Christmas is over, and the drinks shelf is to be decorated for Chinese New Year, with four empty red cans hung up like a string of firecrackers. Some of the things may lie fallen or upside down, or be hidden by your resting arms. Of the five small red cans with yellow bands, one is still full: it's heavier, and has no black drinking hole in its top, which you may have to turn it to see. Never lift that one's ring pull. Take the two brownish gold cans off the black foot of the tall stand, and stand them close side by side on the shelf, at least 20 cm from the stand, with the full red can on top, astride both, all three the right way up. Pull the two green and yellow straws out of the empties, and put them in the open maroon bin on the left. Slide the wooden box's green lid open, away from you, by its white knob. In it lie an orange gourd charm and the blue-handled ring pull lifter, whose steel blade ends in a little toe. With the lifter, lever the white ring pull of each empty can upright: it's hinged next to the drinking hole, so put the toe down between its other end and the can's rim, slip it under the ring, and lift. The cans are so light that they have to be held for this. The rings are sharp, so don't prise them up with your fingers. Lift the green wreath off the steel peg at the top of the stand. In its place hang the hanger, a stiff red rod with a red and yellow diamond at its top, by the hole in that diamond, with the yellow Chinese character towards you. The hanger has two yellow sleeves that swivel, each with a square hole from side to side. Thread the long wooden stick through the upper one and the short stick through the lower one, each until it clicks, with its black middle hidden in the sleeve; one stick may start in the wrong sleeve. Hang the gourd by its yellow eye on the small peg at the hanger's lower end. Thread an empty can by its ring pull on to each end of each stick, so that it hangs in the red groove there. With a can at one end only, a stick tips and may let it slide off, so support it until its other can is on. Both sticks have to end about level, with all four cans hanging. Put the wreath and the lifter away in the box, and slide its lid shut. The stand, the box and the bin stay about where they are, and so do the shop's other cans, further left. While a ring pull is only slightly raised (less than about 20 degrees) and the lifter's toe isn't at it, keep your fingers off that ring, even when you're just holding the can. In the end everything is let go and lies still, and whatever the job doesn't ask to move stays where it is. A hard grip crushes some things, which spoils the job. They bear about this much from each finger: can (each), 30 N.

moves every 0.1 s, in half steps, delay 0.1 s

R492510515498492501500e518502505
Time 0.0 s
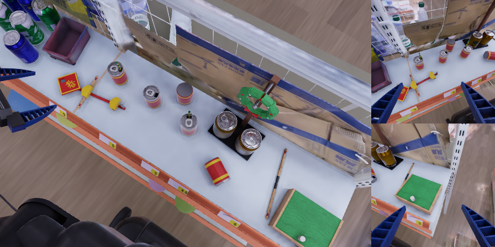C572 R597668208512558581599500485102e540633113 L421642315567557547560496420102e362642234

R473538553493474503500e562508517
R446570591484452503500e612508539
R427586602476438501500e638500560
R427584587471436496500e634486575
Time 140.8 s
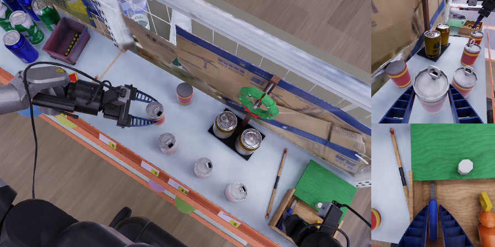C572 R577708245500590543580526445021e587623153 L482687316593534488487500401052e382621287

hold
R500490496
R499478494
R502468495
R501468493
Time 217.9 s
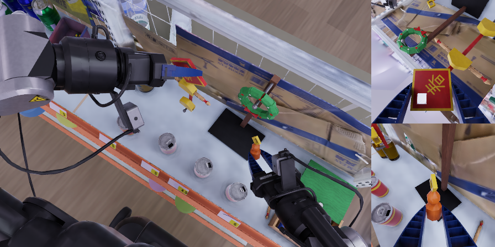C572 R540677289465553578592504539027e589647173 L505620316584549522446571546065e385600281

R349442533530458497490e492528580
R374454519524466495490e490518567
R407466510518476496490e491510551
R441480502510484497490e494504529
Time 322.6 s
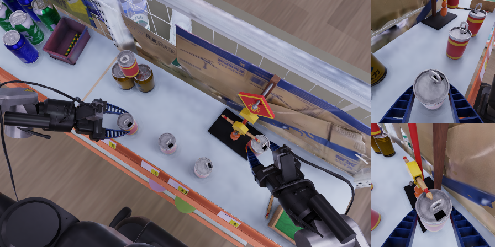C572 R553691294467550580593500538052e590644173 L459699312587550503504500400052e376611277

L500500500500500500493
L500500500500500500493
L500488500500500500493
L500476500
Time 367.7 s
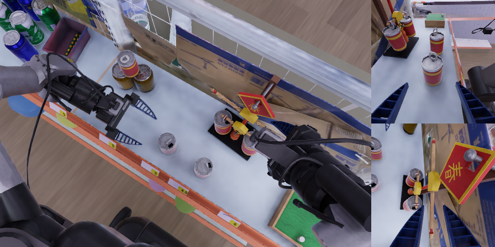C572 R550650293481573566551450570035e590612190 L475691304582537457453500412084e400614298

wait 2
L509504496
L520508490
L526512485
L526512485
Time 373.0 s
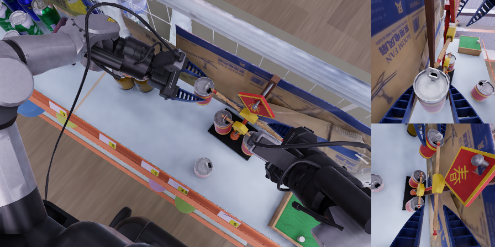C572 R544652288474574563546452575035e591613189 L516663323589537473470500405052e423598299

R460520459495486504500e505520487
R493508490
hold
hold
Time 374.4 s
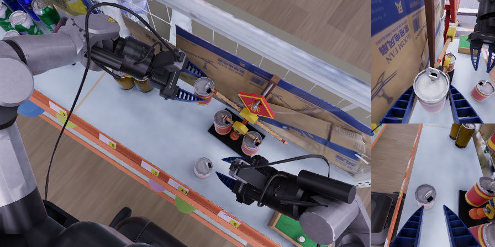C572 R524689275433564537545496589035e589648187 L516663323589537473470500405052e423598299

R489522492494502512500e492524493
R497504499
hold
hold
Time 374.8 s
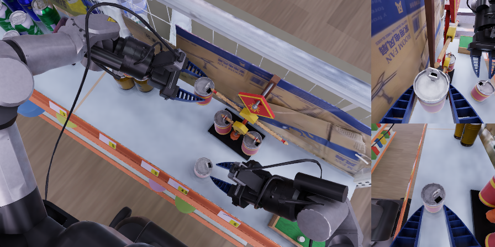C572 R522691274430561536546500589035e587653186 L516663323589537473470500405052e423598299

hold
R501500502500500500540
R501500502500500500540
R500500500500500500537
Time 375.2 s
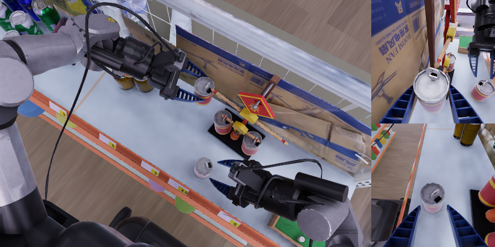C572 R523692274430561536546500589068e587653186 L516663323589537473470500405052e423598299

R500500500500500500518
R500500500500500500507
hold
hold
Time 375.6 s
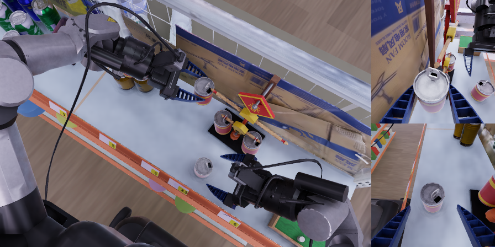C572 R523692274430561536546500589085e587653186 L516663323589537473470500405052e423598299

hold
R491506504
R484514508
R478518509
R479518508
R485514505
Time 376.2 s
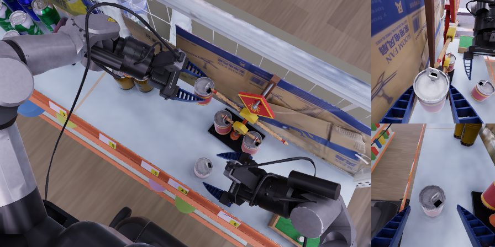C572 R519694276430561537546500589085e586655188 L516663323589537473470500405052e423598299

R487512504
R486512507
R486514507
R487512506
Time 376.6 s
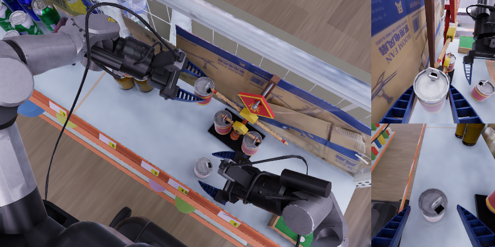C572 R516697277430561536546500589085e585657189 L516663323589537473470500405052e423598299

R489512505
R491510504e490516507
R491510504e490516507
R493508503
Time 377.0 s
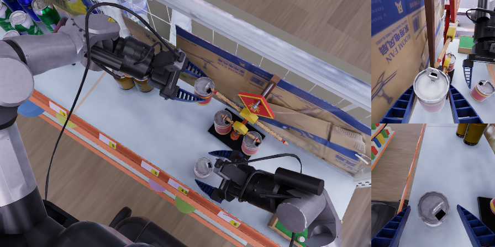C572 R514698278430561536546500589085e584659191 L516663323589537473470500405052e423598299

R497506504
R498506501499500498493
R500504500499500498493
R500502500500500500486
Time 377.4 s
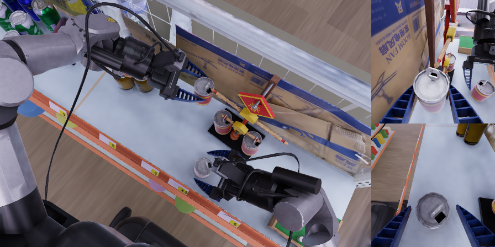C572 R514699279430562537546500589079e583659191 L516663323589537473470500405052e423598299

R499500498500500500486
R499500498500500500486
R499502498500500500486
R500502500500500500486
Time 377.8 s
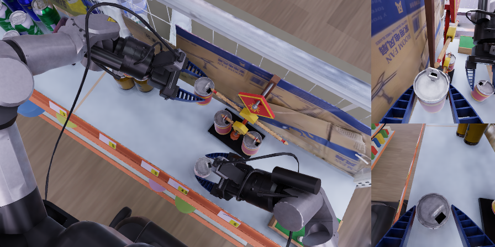C572 R514699279430562536546500589059e583659191 L516663323589537473470500405052e423598299

R500502500500500500486
R500500500500500500486
R500500500500500500486
R500500500500500500493
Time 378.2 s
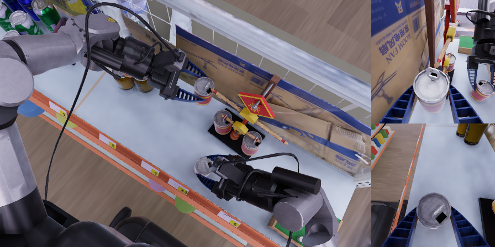C572 R514699279430562536546500589052e583659191 L516663323589537473470500405052e423598299

R500500500500500500493
R500488500500500500493
R500476500
R501466502
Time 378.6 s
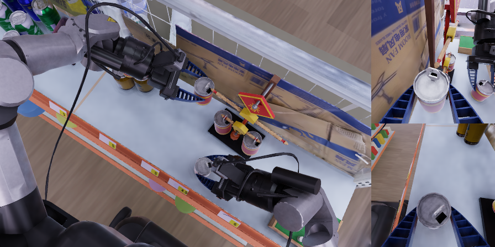C572 R514698278430562536546501589052e583659191 L516663323589537473470500405052e423598299

R501476502
R503490501
R502496499
hold
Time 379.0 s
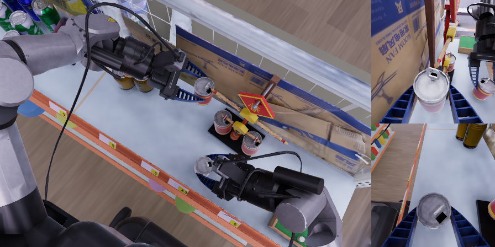C572 R514695278430562536546500589052e584657191 L516663323589537473470500405052e423598299

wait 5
R508496503500504500490e501498497
R527488505497512499490e506492488
R553480508495524498490e513484476
R577472507492534497490e516476464
R594462506490540498490e518470455
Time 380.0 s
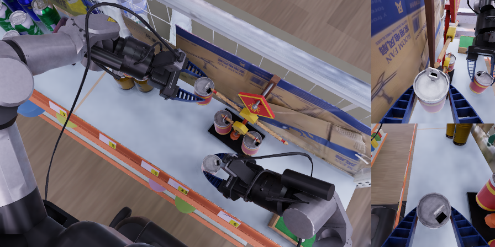C572 R523691280437564544560503580052e586654187 L516663323589537473470500405052e423598299

R601456502491544495490e517464452
R603452497493546495490e516460450
R596450491494546496490e513460449
R586452489496542495490e509460455
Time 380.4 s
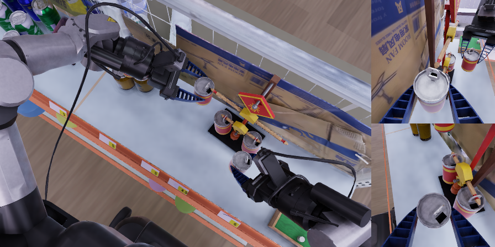C572 R543681280455568558583507556052e589647178 L516663323589537473470500405052e423598299

R571458490498534496490e507464463
R553466490498526496490e504472471
R532480493499516498490e503482483
R513492496e500494491
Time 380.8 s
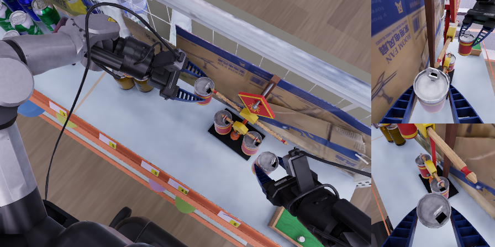C572 R554673278468570564592506539052e591641172 L516663323589537473470500405052e423598299

R504502498
hold
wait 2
R510494511504508498490e499504503
R531470536512524497490e500508509
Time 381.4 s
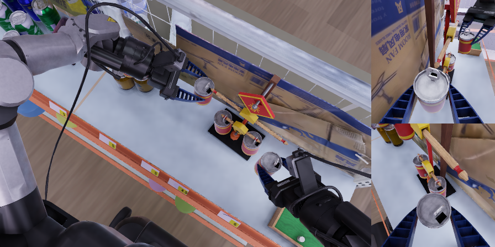C572 R556673278471569566593505536052e591641172 L516663323589537473470500405052e423598299

R543444552521534497490e500510513
R533442546521526497490e500508513
R512468521512510497490e499504507
R501490506
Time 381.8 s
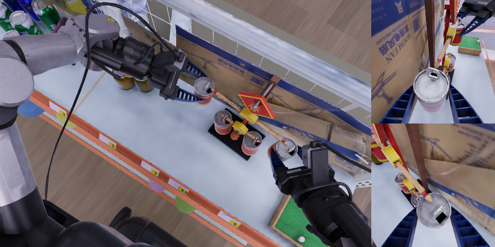C572 R563665286485562577598500519052e591642174 L516663323589537473470500405052e423598299

hold
hold
hold
R496498502 L501500497
R495498503 L503500496
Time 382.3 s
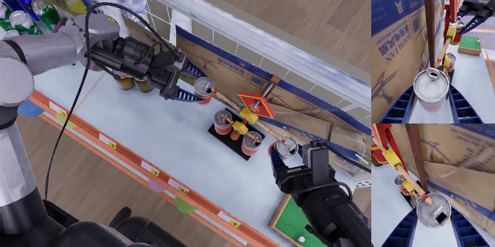C572 R562664286485562577598499519052e591643174 L516663323589537473470500404052e423598299

R493498503 L505500496
R493500503 L505500497
R494500505 L507498497
R493500503 L507498497
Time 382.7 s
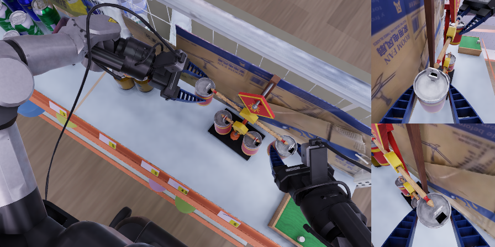C572 R561664287485562577598499519052e591643175 L517663323589538473470500404052e423598299

R492500506 L508500494
R490500507 L509500491
R490500507 L511498490
R490500507 L512498492
